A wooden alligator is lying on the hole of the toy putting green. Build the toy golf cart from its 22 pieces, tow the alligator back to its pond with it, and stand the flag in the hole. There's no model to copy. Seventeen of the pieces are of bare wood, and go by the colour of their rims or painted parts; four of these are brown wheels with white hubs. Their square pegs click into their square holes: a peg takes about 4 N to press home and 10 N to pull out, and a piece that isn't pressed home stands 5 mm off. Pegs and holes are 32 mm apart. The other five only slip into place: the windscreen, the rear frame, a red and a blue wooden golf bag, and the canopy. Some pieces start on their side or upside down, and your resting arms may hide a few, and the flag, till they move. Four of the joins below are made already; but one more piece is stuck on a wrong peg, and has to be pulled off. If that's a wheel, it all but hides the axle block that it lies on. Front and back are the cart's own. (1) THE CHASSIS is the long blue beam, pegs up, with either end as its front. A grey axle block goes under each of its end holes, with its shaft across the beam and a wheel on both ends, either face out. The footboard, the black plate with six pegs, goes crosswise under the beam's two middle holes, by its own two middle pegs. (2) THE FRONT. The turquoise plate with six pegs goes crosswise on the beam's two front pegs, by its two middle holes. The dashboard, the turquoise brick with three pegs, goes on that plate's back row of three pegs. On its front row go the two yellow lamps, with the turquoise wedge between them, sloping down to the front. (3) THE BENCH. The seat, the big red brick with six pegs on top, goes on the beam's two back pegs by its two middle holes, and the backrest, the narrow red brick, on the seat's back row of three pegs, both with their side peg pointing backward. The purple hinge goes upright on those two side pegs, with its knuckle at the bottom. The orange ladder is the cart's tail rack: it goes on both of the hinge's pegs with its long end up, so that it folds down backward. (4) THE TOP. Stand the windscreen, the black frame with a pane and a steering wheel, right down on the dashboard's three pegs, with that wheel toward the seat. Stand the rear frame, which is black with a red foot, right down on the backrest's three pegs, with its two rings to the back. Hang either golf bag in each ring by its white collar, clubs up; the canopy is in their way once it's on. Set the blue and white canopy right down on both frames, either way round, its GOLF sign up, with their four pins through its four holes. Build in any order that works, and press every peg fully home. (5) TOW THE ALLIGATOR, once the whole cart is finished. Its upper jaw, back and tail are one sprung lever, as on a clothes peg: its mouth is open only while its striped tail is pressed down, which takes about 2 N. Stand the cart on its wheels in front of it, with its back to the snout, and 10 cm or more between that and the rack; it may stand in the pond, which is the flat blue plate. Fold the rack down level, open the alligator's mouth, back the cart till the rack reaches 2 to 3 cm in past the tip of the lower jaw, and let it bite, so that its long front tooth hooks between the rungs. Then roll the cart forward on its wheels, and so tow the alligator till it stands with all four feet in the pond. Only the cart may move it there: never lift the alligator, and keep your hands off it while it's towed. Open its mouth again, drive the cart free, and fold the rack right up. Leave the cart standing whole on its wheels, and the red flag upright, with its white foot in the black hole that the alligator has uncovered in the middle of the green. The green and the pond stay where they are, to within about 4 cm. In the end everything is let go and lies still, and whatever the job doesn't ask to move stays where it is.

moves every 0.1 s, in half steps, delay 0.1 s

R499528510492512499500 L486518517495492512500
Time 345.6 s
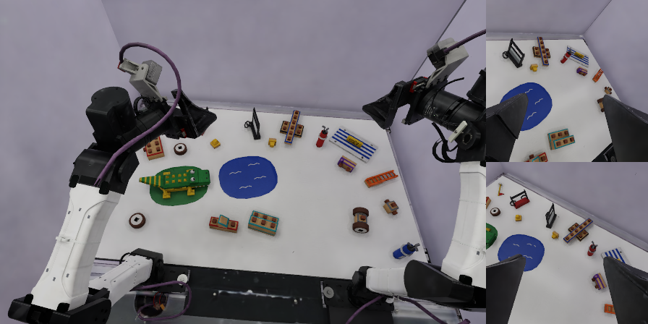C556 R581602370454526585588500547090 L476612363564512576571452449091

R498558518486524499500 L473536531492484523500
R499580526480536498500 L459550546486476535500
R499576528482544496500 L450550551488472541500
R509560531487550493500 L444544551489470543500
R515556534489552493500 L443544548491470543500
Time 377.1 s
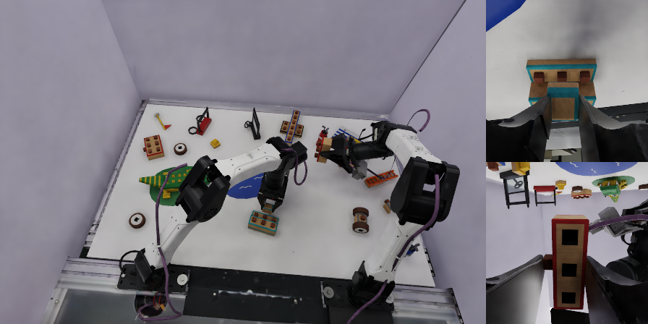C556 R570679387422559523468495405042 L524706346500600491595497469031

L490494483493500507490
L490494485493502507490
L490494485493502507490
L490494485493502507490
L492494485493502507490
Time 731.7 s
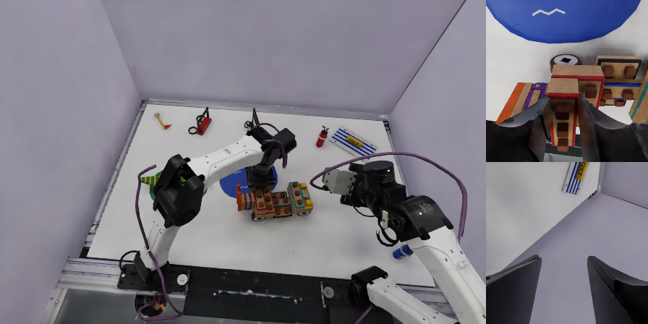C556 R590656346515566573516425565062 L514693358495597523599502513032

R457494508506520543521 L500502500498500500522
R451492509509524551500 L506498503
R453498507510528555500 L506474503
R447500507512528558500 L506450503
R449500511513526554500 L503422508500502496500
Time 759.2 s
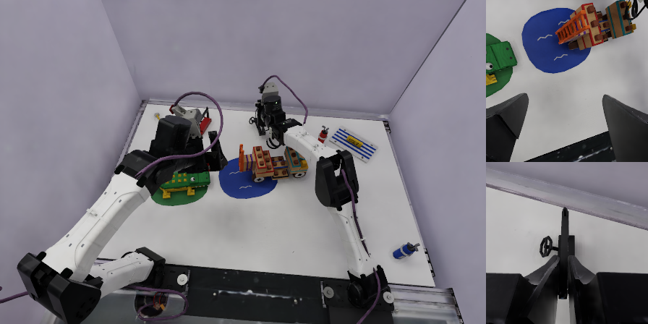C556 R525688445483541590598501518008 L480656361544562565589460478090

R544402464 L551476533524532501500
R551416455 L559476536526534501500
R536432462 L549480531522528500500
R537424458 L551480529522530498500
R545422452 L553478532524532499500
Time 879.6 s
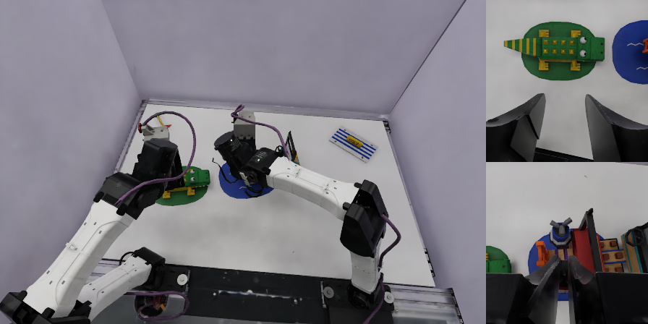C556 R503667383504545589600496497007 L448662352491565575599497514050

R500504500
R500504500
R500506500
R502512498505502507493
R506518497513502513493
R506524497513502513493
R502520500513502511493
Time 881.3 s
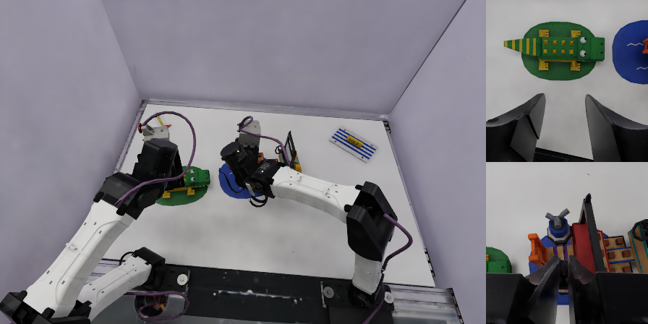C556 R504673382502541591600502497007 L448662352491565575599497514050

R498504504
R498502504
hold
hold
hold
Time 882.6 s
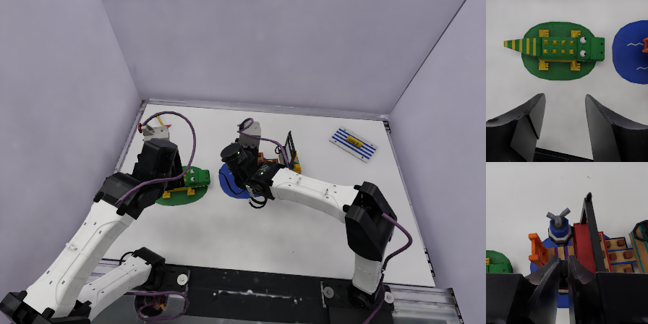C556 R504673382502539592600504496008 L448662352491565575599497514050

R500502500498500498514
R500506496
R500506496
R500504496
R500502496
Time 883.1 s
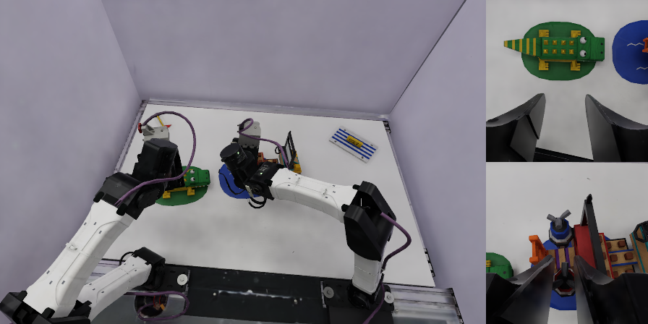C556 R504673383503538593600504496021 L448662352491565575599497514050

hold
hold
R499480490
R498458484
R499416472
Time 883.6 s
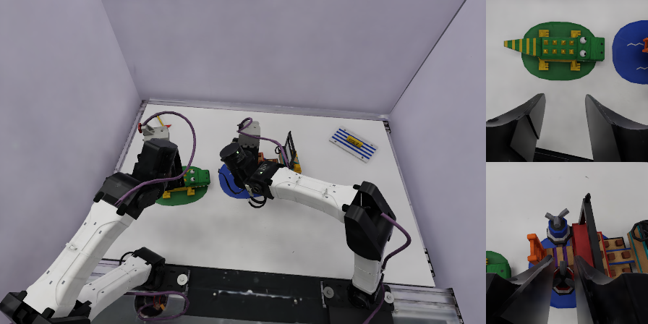C556 R504672382503539592600501496021 L448662352491565575599497514050

R502382462
R537370478504506502500
R573368494506512503500
R603400513506518501500
R614430526506520499500
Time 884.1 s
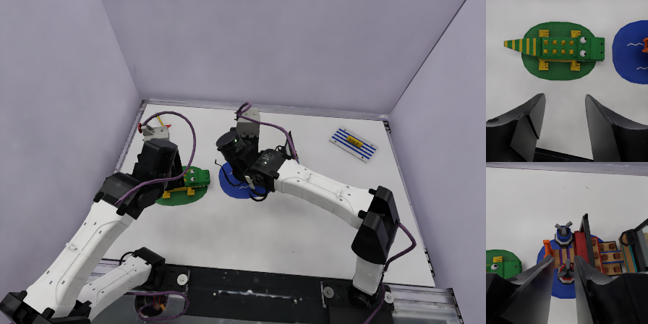C556 R504656379502539592600502497021 L448662352491565575599497514050

R617456532508522497500
R584474521506514497500
R579486516506512497500
R578486524508512499500
R591486530510514501500
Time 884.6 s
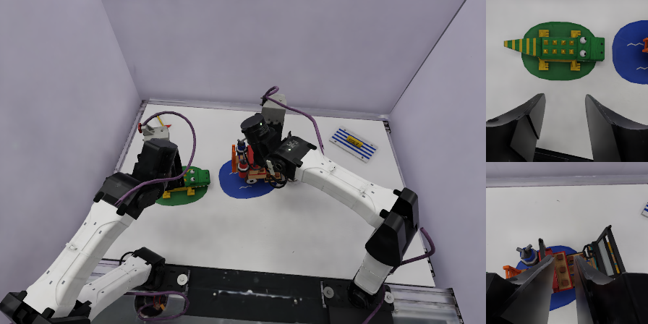C556 R522651385514537592599498486021 L448662352491565575599497514050

R574480526510512503500
R574480526512512505500
R570482525514510505500
R581492529512510503500
R566490523512508503500
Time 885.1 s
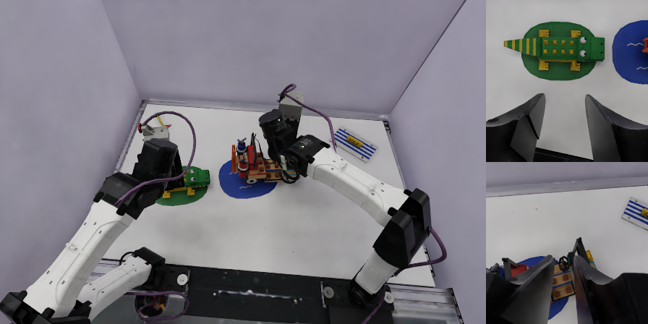C556 R537652391524535591597496476021 L448662352491565575599497514050

R566488527512506505500
R564492527514506505500
R573498530514506503500
R558494524512504505500
R560496526514504505500
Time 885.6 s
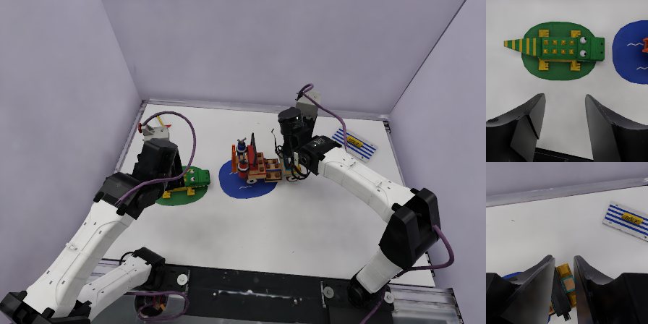C556 R552656397533532589594495467021 L448662352491565575599497514050

R558496526515504506500
R569506529514506503500
R554500524512504503500
R556500526514504505500
R555510528514504503500
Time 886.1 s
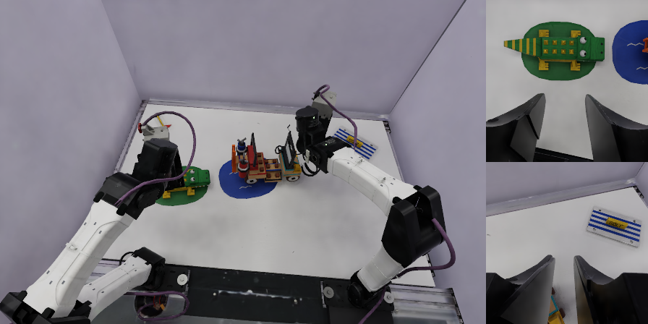C556 R565658402540529587591496459021 L448662352491565575599497514050

R565526531512504503500
R552518525510502503500
R553524530510504501500
R551534533510502501500
R561548536510504499500
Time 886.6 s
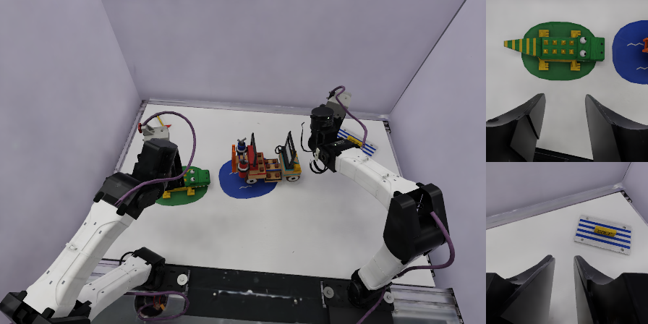C556 R576661406545525586589498454021 L448662352491565575599497514050

R549542529508502501500
R551536527508504501500
R549532529512502501500
R557540534512504499500
R546540525508502499500
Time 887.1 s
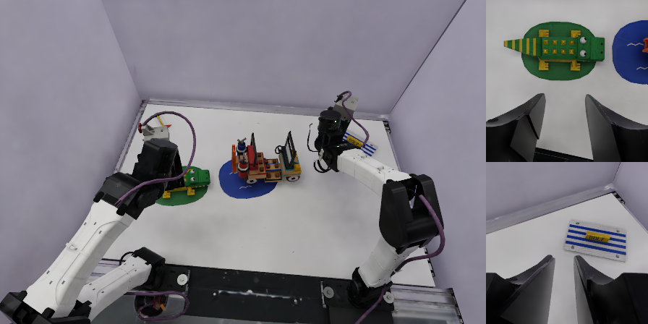C556 R586669411550523583586498449021 L448662352491565575599497514050

R552542525508502499500
R552538525510502501500
R559544532512502501500
R544540525508500501500
R550542523508502499500
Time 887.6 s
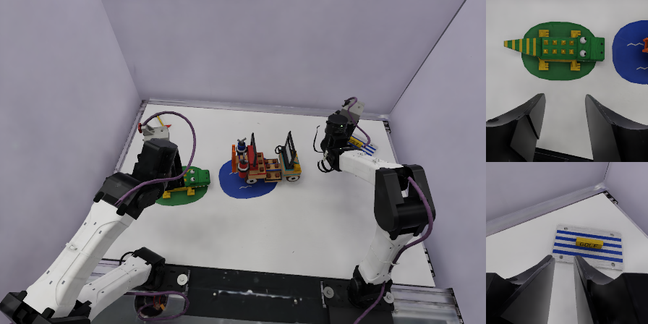C556 R599680416557522579582497442021 L448662352491565575599497514050

R548538523510502499500
R553546530512504499500
R540536524510500499500
R546534525512502499500
R545524529516502500500
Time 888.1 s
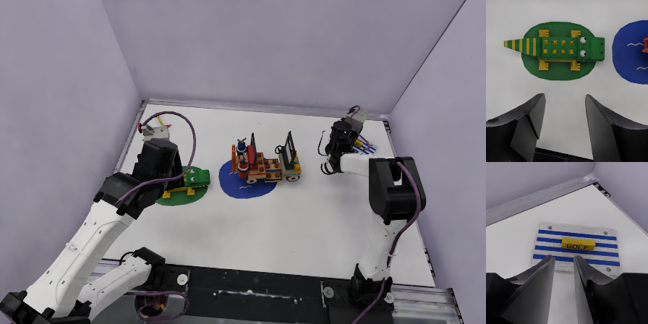C556 R608691418561522576579495438021 L448662352491565575599497514050

R549528535518502500500
R539522532516500500500
R534516526516500500500
R524504525518498498500
R517500526518496498500
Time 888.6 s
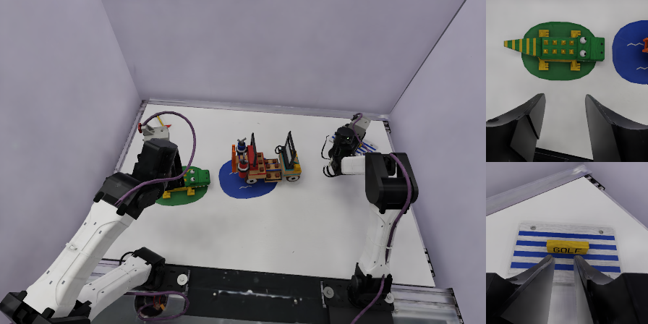C556 R617701421565520573575496434021 L448662352491565575599497514050

R516504522516496500500
R512502517514496499500
R512494517514496499500
R512490517514496499500
R512490517512496499500
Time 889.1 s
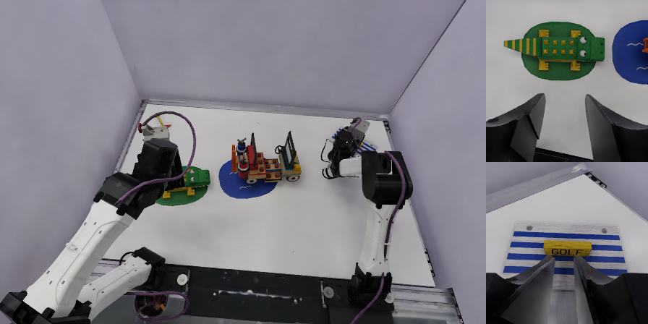C556 R618706423565518573575497434021 L448662352491565575599497514050

R510494515512496499500
R510496515510496499500
R509492513510496499500
R507486511510496501500
R505480511510496501500
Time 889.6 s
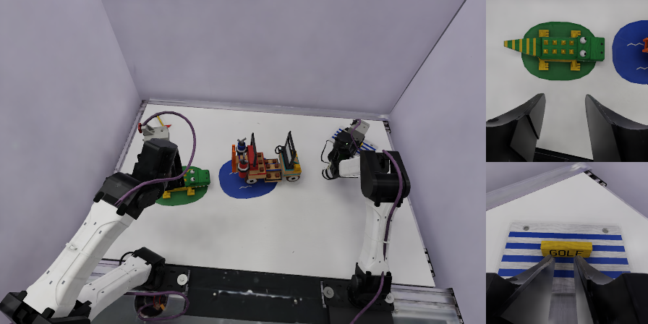C556 R620709424566518573575497433021 L448662352491565575599497514050

R505480511512496501500
R505480511512496501500
R503480510510496501500
R503482508510496501500
R501488506506496501500
R500490504
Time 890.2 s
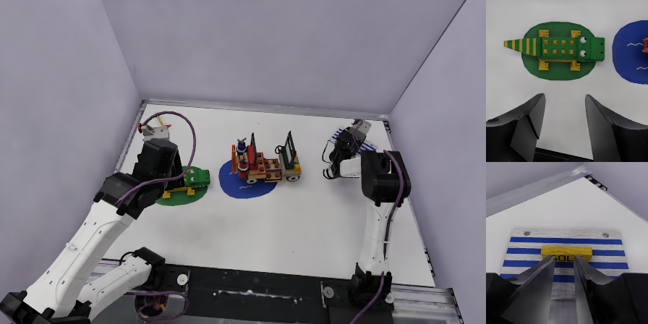C556 R620707425565515575575500434021 L448662352491565575599497514050

R498496502
hold
hold
hold
R500500498500500500540
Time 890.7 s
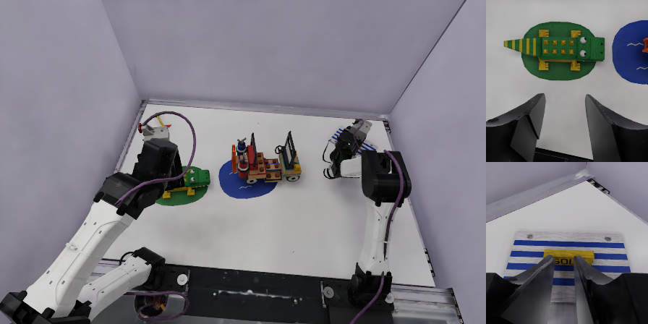C556 R620706425564514575576500435021 L448662352491565575599497514050

R500500498500500500540
R500500498500500500540
R500500498500500500526
R500500498500500500521
R500500498500500500509
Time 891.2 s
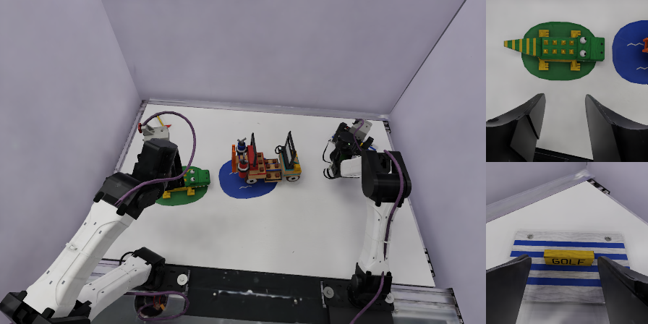C556 R620706425564514575576501435085 L448662352491565575599497514050

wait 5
R508512503
R515520508
R519526510500502498500
R517530510
R513530513
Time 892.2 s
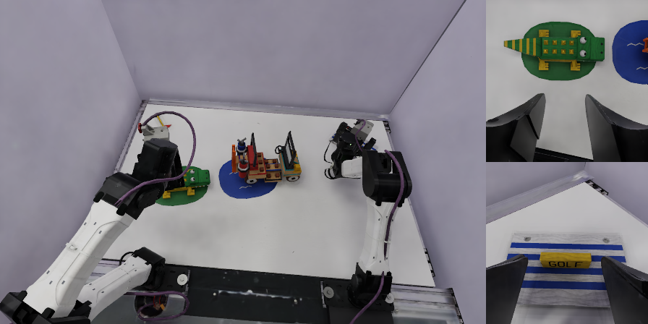C556 R623708425565514575576501435085 L448662352491565575599497514050

R508522517
R506514521
R508516521
R508520517
R508522515
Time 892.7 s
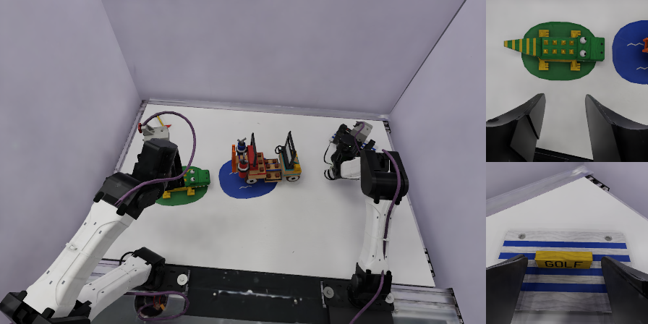C556 R624711427565514575576501435085 L448662352491565575599497514050

R507518513
R505510513
R503506510
R503504510
R503504510
R503506510
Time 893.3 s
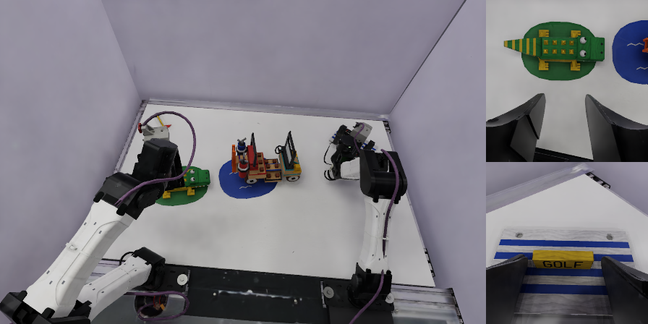C556 R624713427565514575576501435085 L448662352491565575599497514050

R501506508
R502506502
R500504500
hold
hold
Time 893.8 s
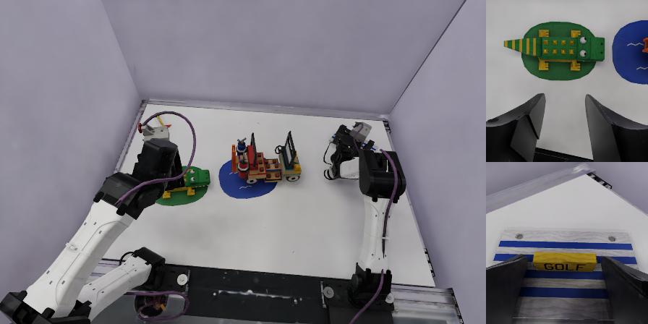C556 R624713428565514575576500435085 L448662352491565575599497514050

hold
R500500500500500500460 L517500512506516497540
R500500500500500500460 L532498523513528491540
R500500500500500500460 L547496535519542488529
R500500500500500500460 L554494542522548484500
R496470500500500500460 L560488544524552484500
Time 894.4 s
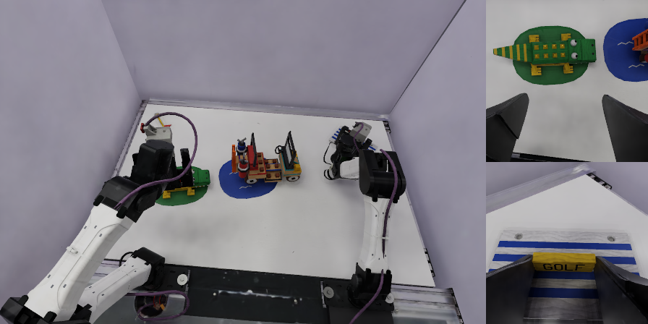C556 R624713428565513575576500435066 L451663354501562578600493504090

R494440501500498500460 L564486543526552485500
R494430499 L557484536524546486500
R478408502500496500490 L553482532522542486500
R461388504504492500490 L549480531522540486500
R447378505506490501490 L549484531521540488500
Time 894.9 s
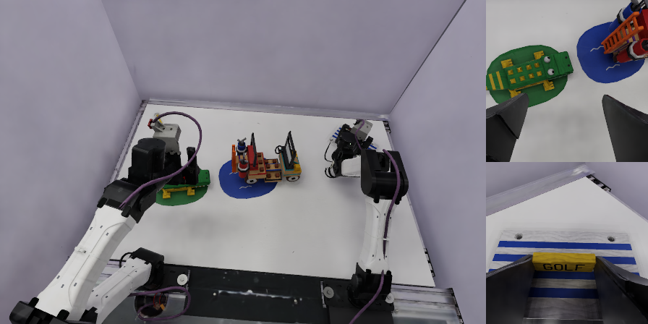C556 R624708428564515575576499435066 L459662360526552581596485479090

R449400503506490501490 L540492524517532492500
R439410502504488500490 L540492524517534492500
R436418497500488502490 L540490524517534490500
R430414495500486502490 L541490528519538488500
R442418496502488502490 L536492520515530492500
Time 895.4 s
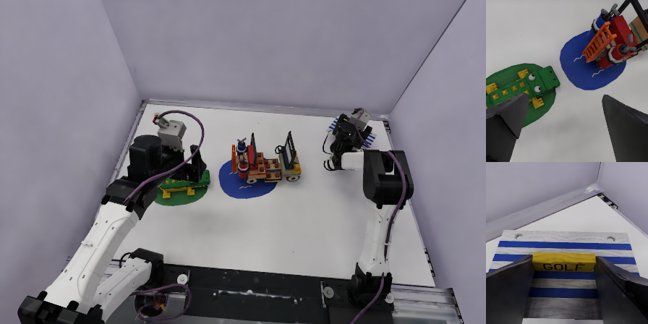C556 R615697430560516579580498440066 L464662364542545579591482462090

R438408496506488503490 L538490520517532492500
R434410493506488503490 L540486520519534490500
R426406492504486502490 L542488524521538488500
R438414494506488503490 L532494517517530492500
R435406491508488503490 L535490516519532490500
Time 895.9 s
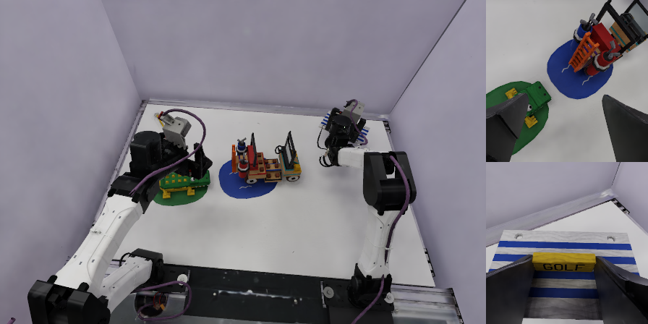C556 R603687430553517583585498447066 L469662369556538574583479448090

R435402489510488503490 L539484516521534490500
R425396486510486503490 L540486522521538488500
R439404490510488503490 L531492515517530492500
R435400487512488503490 L533490513517532490500
R433402483510488505490 L535488512519534490500
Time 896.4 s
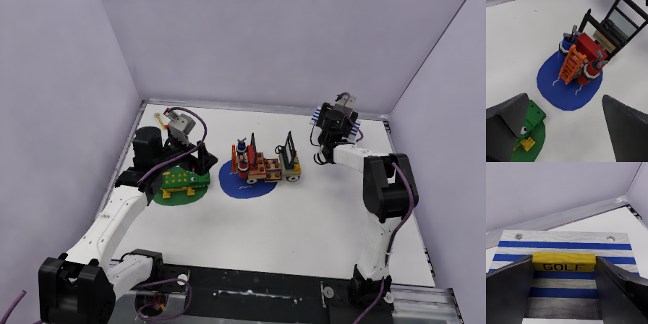C556 R593679429546516587588498453066 L474661372568529567573479435090

R424400478508486505490 L538488518521538488500
R438408481510488505490 L529492511517530492500
R436404477512486505490 L529486511519530490500
R434408473510486505490 L531480509523532490500
R425408468508484505490 L535482516523538488500
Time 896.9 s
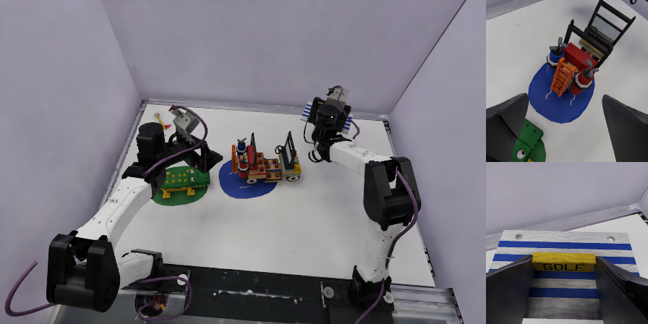C556 R582671427539517590592498460066 L480661376579521557561480423090

R437418471508486505490 L525486511519530492500
R433414469510486505490 L527480511521530490500
R435414465509486507490 L529468513525532489500
R426412458509484507490 L534466518528536487500
R439418464509486507490 L525470513521530490500
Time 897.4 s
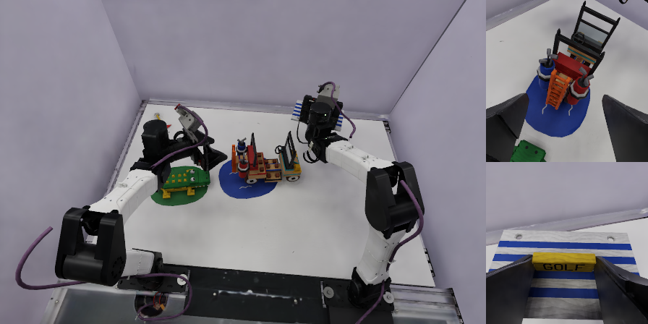C556 R569665423531518594595497469066 L485663379588514545547482413090

R438416459511486507490 L525468511521530488500
R438420455509486507490 L527464509523532488500
R429420446507484507490 L533468515524536486500
R442428454507486507490 L525476511517530490500
R443432450507486509490 L525476507517530490500
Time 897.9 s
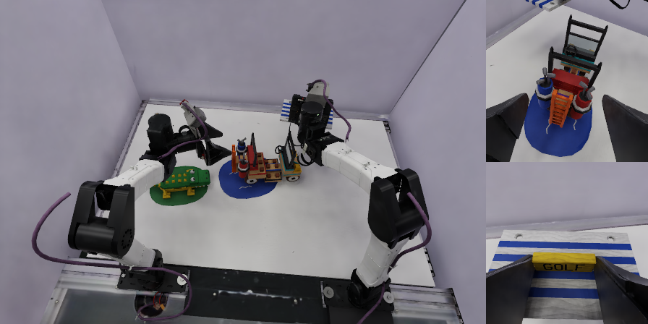C556 R556657417520517596598498480066 L489662384595505532532488406090

R444438444507484509490 L528472505517532490500
R434440435507482509490 L533472509519536488500
R446448444507484509490 L526480505515530492500
R446460436505484507490 L526484501515530492500
R451476433501484506490 L528480499515534490500
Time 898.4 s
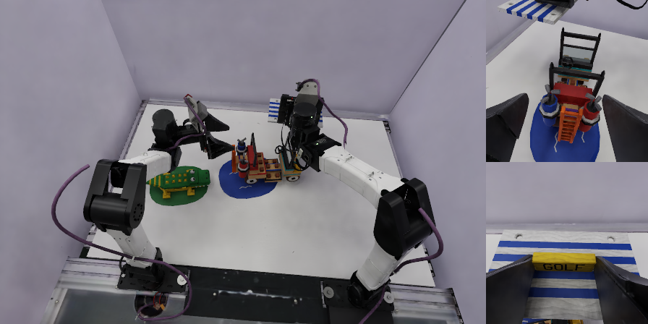C556 R545649410510514599599500489066 L493661387598497519519493402090

R442484422500482504490 L536480506519538488500
R453482435499484506490 L526488501513530491500
R455484433501484506490 L515488490508520497500
R463492432501486506490 L506480481506512499500
R462502426501484506490 L505480486506508501500
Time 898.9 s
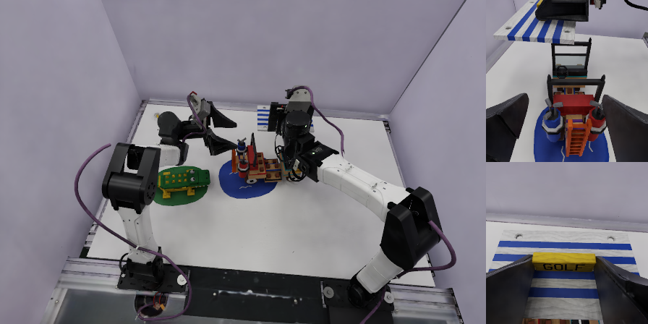C556 R535649401501515599600499500066 L496660389600492504504499400090

R459496431501484508490 L505484490504506500500
R473498449505490511490 L505486492
R486500464507494511490 L505488494
R493508471505496511490 L502492496
R493506475507496511490 L500494498
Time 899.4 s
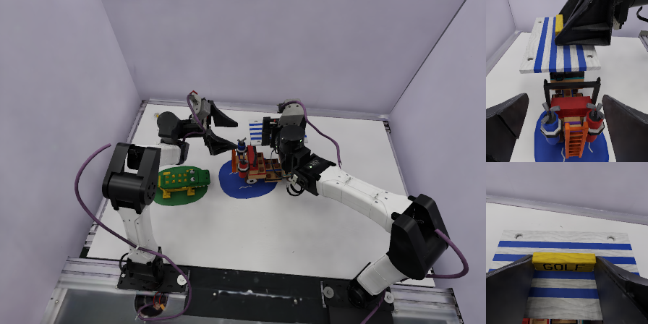C556 R530655393493518598600497507066 L497659388600492501501501400090

R492496479507498513490 L500494498
R492490479509498513490 L500496500
R490490481509498513490 L500494500
R492494479507498511490 L500496500
R492496479507498511490 L500496500
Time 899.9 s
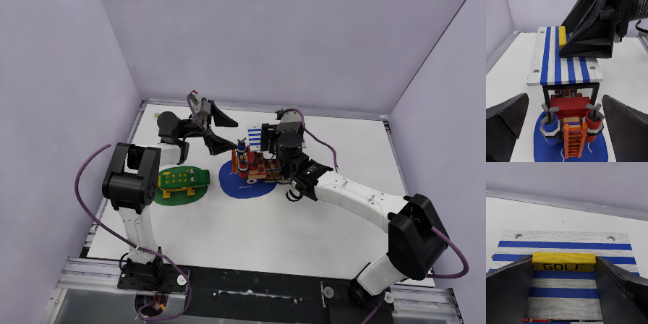C556 R529658392492518598600498508066 L497659388600492501501501400090

R494492481507498511490
R496488483507498511490
R497484486507500511490
R497482488505500511490
R497484486505500511490
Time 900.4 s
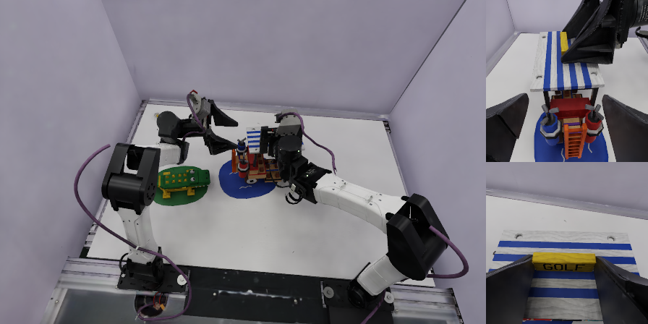C556 R528659391491517598600499509066 L497658388600492501501501400090

R499484486505500509490
R499484488505500509490
R501482492505500507490
R502482496503502506490
R504490498
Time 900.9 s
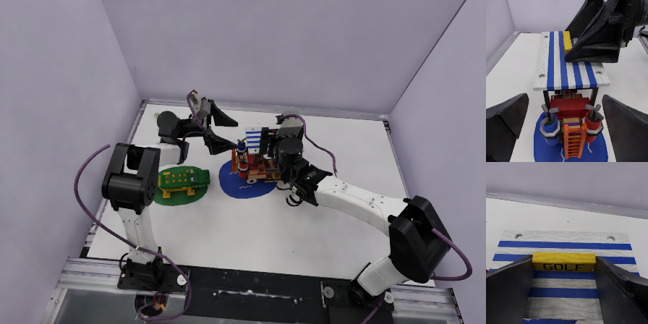C556 R528657389490514598599503510066 L497658388600492501501501400090

hold
R502506500
R502506500
R502506500
R502506500
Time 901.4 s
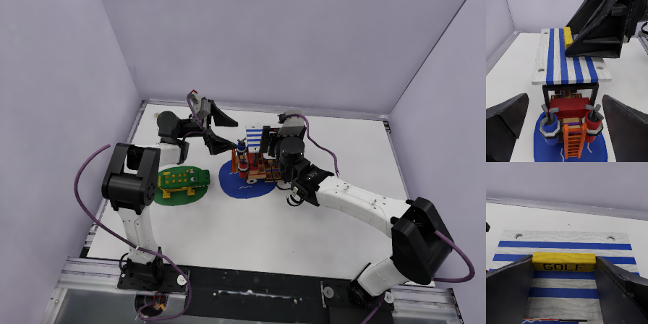C556 R528657389491514599600504509066 L497658388600492501501501400090

R500506500
R500506500
R500506500
R500506500
R500506500
R500506500
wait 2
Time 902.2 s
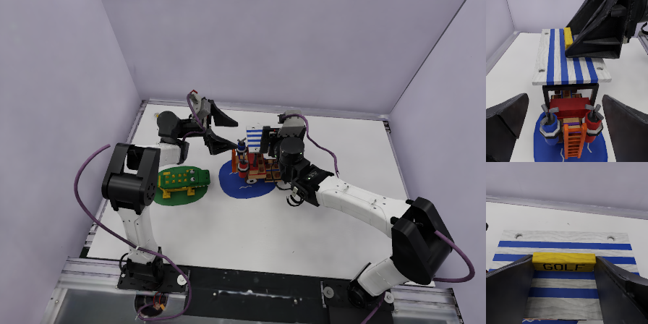C556 R528657389491514599600503509066 L497658388600492501501501400090

hold
R498508500500500498490
R498514500500500496490
R498518498
R500518500
R500512502
R500506504
R500504504
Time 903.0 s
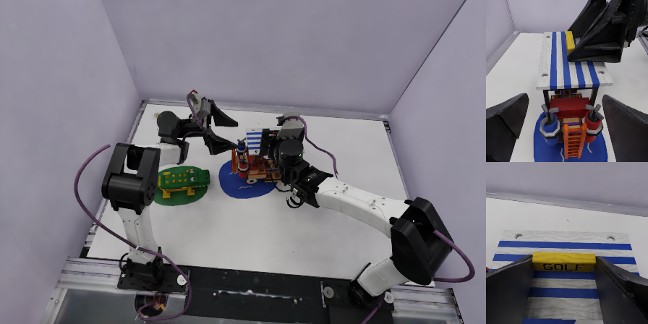C556 R528659388491515598600502509066 L497658388600492501501501400090

R500504504
R500504504
R500504504
R500504504
R500504502
hold
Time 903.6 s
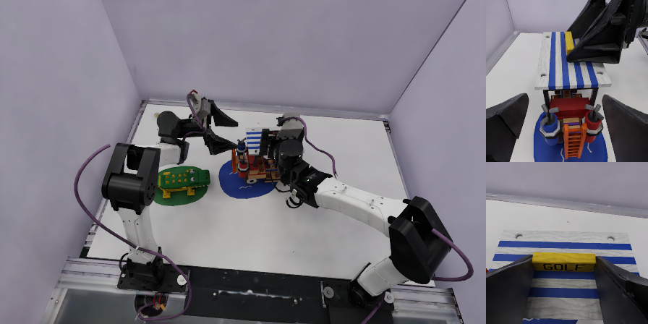C556 R528659389491514599600502509066 L497658388600492501501501400090

hold
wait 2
R500504502498500498490
R500508502
R498510502
R498512502
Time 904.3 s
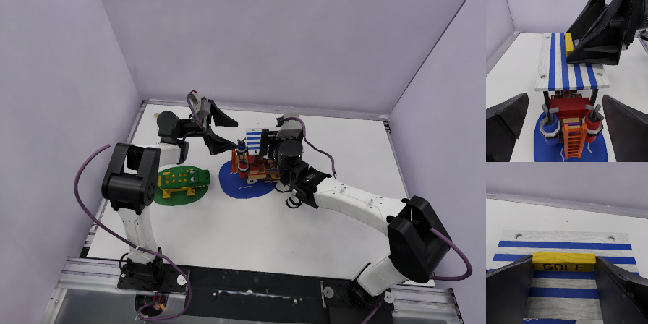C556 R528660389491515599600501509066 L497658388600492501501501400090

R500510502498502498490
R500508502
R500504502
hold
hold
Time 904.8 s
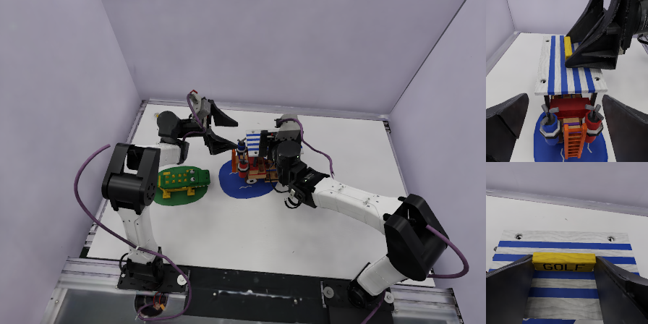C556 R528662389492516598600500508066 L497658388600492501501501400090

hold
R498504502498500500490
R496510502
R496510502498500498490
R498512504
R500512504496500498490
R500510504
